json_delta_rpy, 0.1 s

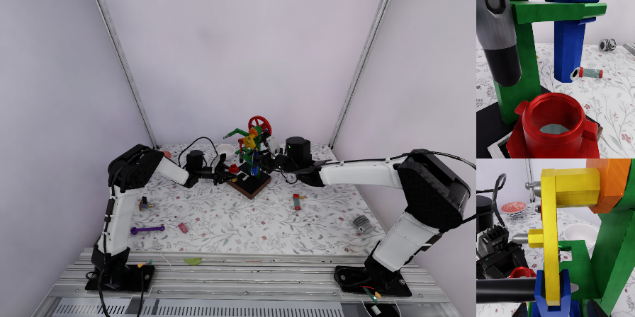R 376 -60 224, 65 71 -26, 73 -68 -2, 45. L 391 43 107, 7 -99 -14, -100 -7 0, 30. Camera -176 4 666, 77 2 -64, 1 -100 -2

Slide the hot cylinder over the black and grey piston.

{"left": {"grip": 0.00}}
